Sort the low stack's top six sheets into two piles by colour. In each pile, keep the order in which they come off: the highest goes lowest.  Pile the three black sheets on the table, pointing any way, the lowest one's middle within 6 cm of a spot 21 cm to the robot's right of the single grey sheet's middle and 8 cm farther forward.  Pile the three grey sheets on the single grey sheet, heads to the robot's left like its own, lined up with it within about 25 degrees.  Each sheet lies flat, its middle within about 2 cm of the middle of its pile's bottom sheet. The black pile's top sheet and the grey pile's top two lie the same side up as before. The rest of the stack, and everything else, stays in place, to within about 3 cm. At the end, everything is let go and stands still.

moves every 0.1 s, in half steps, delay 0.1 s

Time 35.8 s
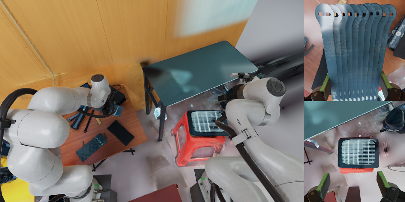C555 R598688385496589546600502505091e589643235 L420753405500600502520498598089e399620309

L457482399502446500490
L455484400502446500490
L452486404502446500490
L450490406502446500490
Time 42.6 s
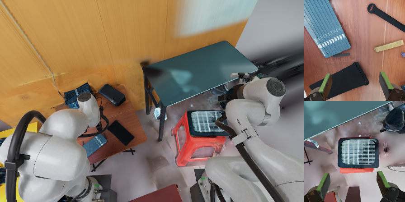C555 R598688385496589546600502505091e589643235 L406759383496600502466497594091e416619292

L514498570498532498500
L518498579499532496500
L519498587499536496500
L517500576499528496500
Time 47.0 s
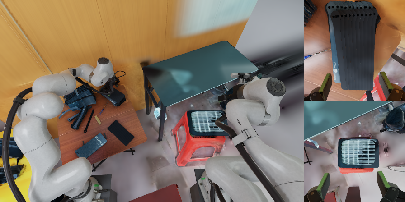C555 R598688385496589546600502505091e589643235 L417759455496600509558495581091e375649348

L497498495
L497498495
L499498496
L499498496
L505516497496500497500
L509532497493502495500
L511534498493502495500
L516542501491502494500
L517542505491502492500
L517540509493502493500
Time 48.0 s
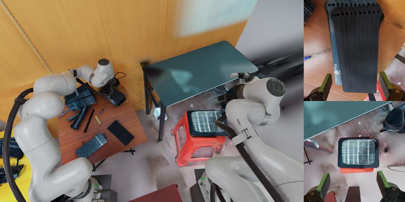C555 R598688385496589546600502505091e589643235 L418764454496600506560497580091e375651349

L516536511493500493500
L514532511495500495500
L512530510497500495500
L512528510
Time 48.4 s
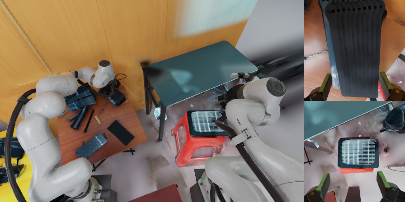C555 R598688385496589546600502505091e589643235 L418768454497600505560498580091e375653351

L510526512
L510522512
L508522512
L508518512
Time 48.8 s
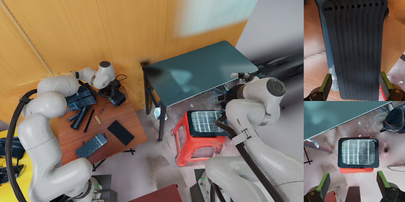C555 R598688385496589546600502505091e589643235 L419770454498600504560498580091e375654352

L506514511
L506512511
L506510511
L506510511
L508510512
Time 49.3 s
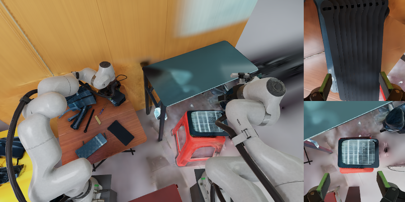C555 R598688385496589546600502505091e589643235 L419770454498600504560498580091e375655353

L506510509
L505508505
L504504503
hold
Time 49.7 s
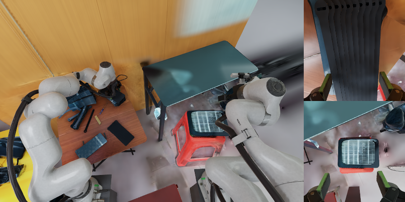C555 R598688385496589546600502505091e589643235 L420772455499600504560497580091e375657353

hold
L500496498
L499496496
L499496496
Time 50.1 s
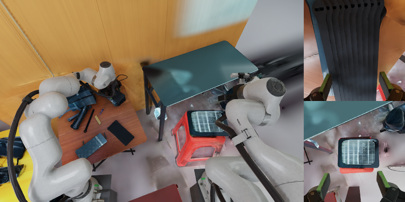C555 R598688385496589546600502505091e589643235 L420772456499600504560497580091e375657354

L499498496
L499498496
L499498496
L499498496
L499498496
L498498498
hold
L492498499
L488498500500498500500
L482498501
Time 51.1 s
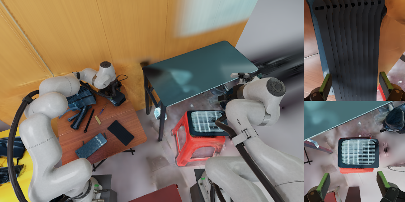C555 R598688385496589546600502505091e589643235 L420772455499600504560498580091e375657354

L479498502500496500500
L479498502
L479498502
L484498499500496500500
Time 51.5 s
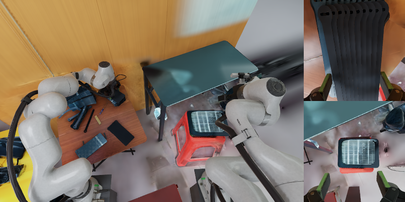C555 R598688385496589546600502505091e589643235 L417772456499600504559498581091e374657353

L488500498
L492504497
L497508493498498500500
L497512491
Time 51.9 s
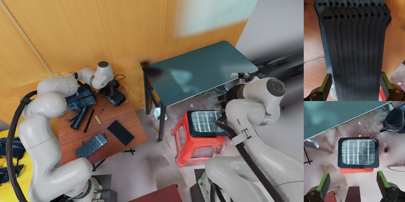C555 R598688385496589546600502505091e589643235 L416772456499600504558498581091e373657353

L497516491496498499500
L499516492
L499514494
L501512496
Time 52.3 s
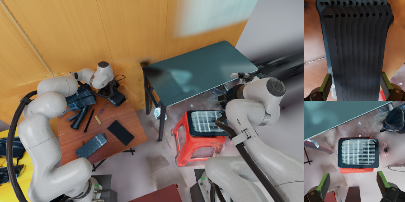C555 R598688385496589546600502505091e589643235 L416773455498600503558499581091e373657353

L500512498
L500510498
L500510498
L500510498
L500508500
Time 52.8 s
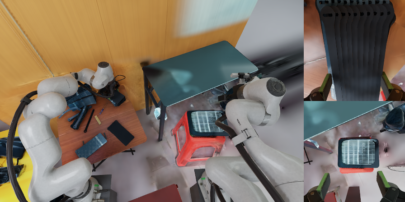C555 R598688385496589546600502505091e589643235 L416773455498600502558499581091e373658354

L502504500
hold
L504498503
L504498503
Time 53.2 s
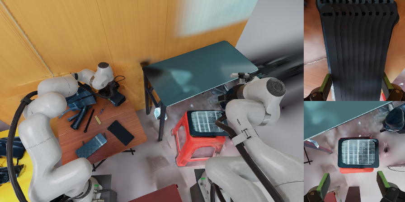C555 R598688385496589546600502505091e589643235 L415774454499600502558500581091e373658354

L504498503
L504498503
hold
hold
hold
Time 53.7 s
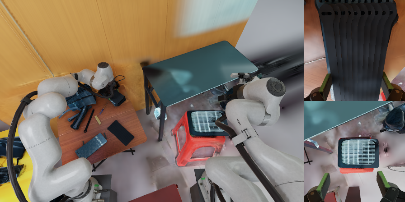C555 R598688385496589546600502505091e589643235 L416774455499600502558499582091e373658354

L500498500500500500486
L500498500500500500486
L500498500500500500489
L500498500500500500489
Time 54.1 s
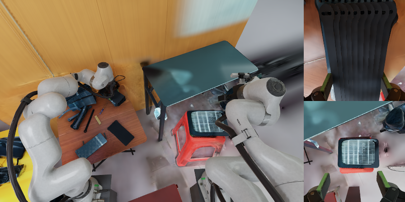C555 R598688385496589546600502505091e589643235 L416774455500600502557499582088e373657353

L500498500500500500489
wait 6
L498494500
L498488498
L504474491
L507462483
L520450459
L529446432
L523456429
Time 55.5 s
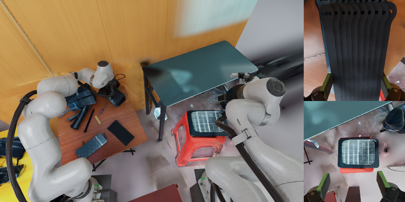C555 R598688385496589546600502505091e589643235 L419769454501600503558497582088e374654352

L518462412
L515468403
L520470392e506420432
L512476413e508436443
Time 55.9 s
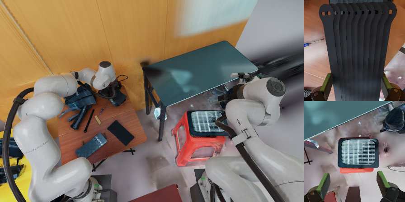C555 R598688385496589546600502505091e589643235 L424764444501600502558498581088e375647346

L510478410
L513480405499502504490
L517480393
L512484413
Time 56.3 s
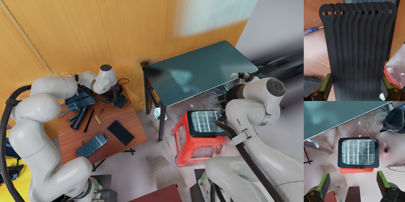C555 R598688385496589546600502505091e589643235 L428762433500600501559499581088e377640340

L508486410499502504490
L509488406499504504490
L515488395497504504490
L509490416e529454442
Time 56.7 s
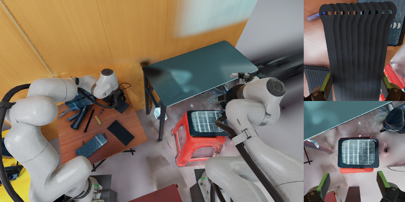C555 R598688385496589546600502505091e589643235 L431761421500600499560500580088e379634334

L507492414499504506490e535452439
L506494410499506506490
L512494399499510506490
L506494420501510506490
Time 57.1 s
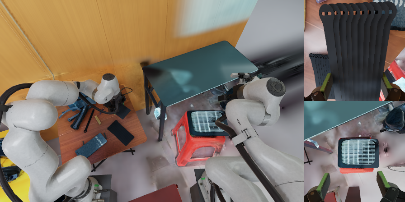C555 R598688385496589546600502505091e589643235 L434761410500600497560503580088e383629328

L501500417501510506490
L502504413499510506490
L506510401499510506490
L502508423499508506490
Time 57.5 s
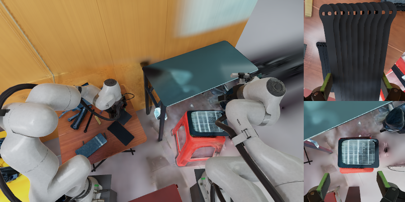C555 R598688385496589546600502505091e589643235 L437762397498600495562505578088e387625321

L500516423501510506490
L500524423501510506490e545478453
L504532411499510504490
L500524431501510504490
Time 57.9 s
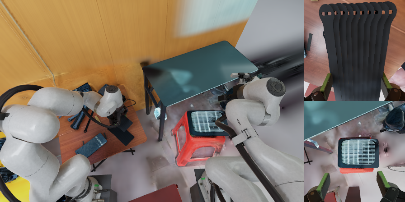C555 R598688385496589546600502505091e589643235 L438765388498600494563506577088e391623318

L501534439501510506490
L503542448503508507490
L507550450501508504490
L507546461502506502490
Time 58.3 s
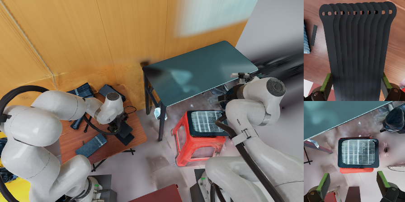C555 R598688385496589546600502505091e589643235 L438771380495600494565508576088e393622317

L512546470
L512544480
L513542484
L515540484
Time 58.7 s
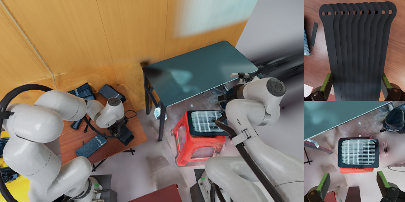C555 R598688385496589546600502505091e589643235 L437776377494600495565508576088e392624320

L517534487
L516528489
L518524493
L517524495
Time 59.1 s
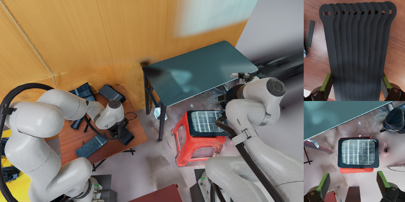C555 R598688385496589546600502505091e589643235 L437780376494600494565508576088e391626324

L517524497
L517520497
L517516497
L516512499
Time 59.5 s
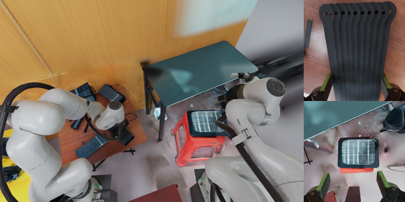C555 R598688385496589546600502505091e589643235 L437782376494600494565508576088e391627326

L514508499
L514506499
L514506499
L514506499
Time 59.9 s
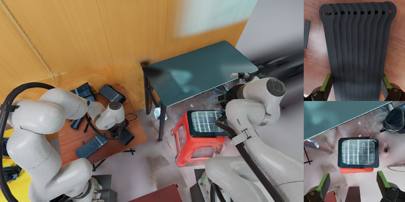C555 R598688385496589546600502505091e589643235 L438782376494600494566508575088e390628327

L513504498
L509502497
L504500499
hold
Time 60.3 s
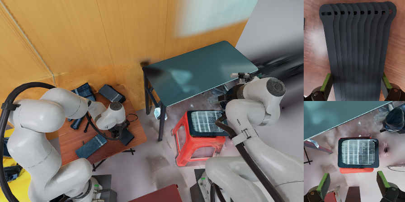C555 R598688385496589546600502505091e589643235 L439783376495600494566508574088e390628329

hold
L498496500
L496498499
L496498499
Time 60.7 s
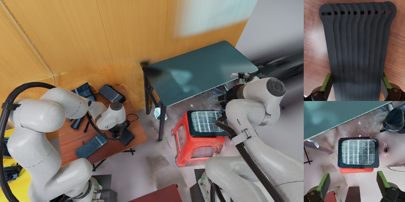C555 R598688385496589546600502505091e589643235 L440783376495600494567507574088e390628329

L494498501
L494498501
L494498501
L494498499
L496498499
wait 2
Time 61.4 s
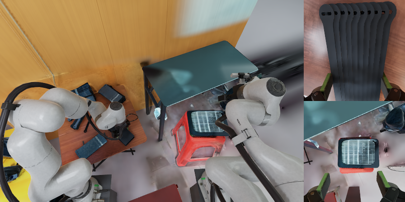C555 R598688385496589546600502505091e589643235 L440783376495600494566507575088e389628329

L496498497500500502514
L496498497
L496498497
L496498499
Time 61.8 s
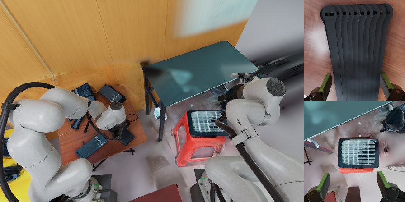C555 R598688385496589546600502505091e589643235 L440783376495600494566507575091e389628329

L496498499
hold
hold
hold
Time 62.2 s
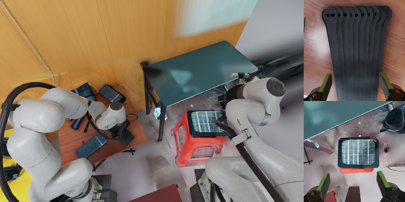C555 R598688385496589546600502505091e589643235 L439783376494600494566508574091e390628328

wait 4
L500492498
L500486498
L499458506
L494434513
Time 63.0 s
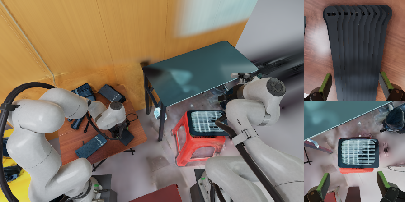C555 R598688385496589546600502505091e589643235 L440781375495600493565508576091e390627326

L480412545
L466400575506504503500
L459414592509504504500
L463430601510504502500e513488472
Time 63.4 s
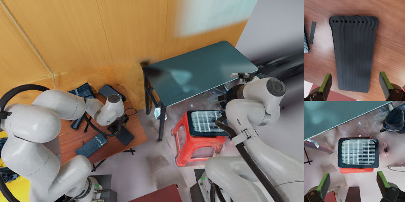C555 R598688385496589546600502505091e589643235 L437769383495600494565508576091e392623318

L472446599508504499500
L485464572
L484474576
L483478584503502496500
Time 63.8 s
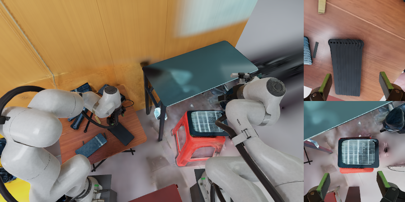C555 R598688385496589546600502505091e589643235 L432762394493600499565506576091e393622315

L480480598
L489490581501502494500
L489498583501502494500
L486504589501502494500
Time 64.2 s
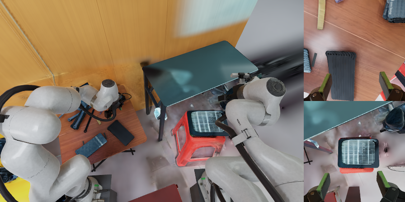C555 R598688385496589546600502505091e589643235 L428758404493600502564504577091e390623318

L482504600503502496500
L487508583
L486512587501502496500
L484516591503500496500
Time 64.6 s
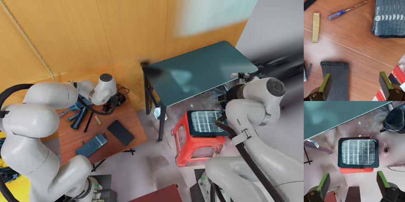C555 R598688385496589546600502505091e589643235 L425756415493600504564501577091e386626323

L477516604e473548572
L483520584e480542564
L480524588500500498500
L475526591
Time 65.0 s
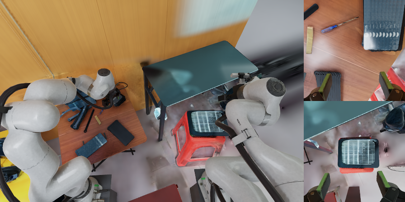C555 R598688385496589546600502505091e589643235 L422755426494600506562499578091e384629329

L469528602502502500500
L475530585
L473536582
L474538577
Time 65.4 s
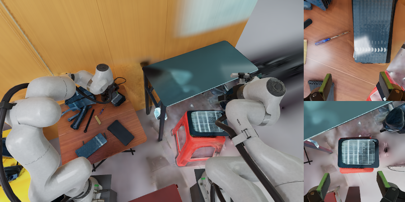C555 R598688385496589546600502505091e589643235 L418754437494599509562497579091e382633334

L472538576
L475538573498504500500
L479540557
L481540549
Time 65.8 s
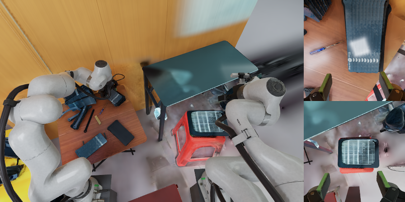C555 R598688385496589546600502505091e589643235 L416755445495599509562496579091e380638339

L480540541
L481538539
L481538537497504504500
L481538535497504504500
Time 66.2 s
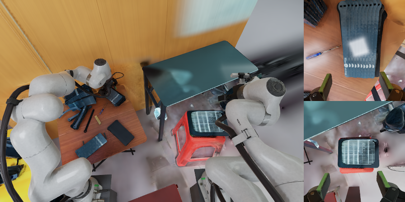C555 R598688385496589546600502505091e589643235 L414756449496599509561496579091e379640342

L480538533497504504500
L480538533497504504500
L481538529497504504500
L484538523497504504500
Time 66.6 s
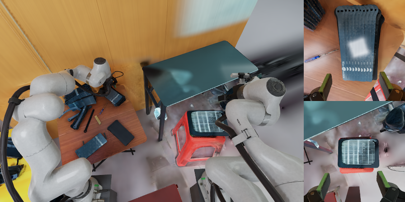C555 R598688385496589546600502505091e589643235 L413756452496599509561495579091e379642343

L485538518497504504500
L485538514497504504500
L485536514497504504500
L485536514497504504500
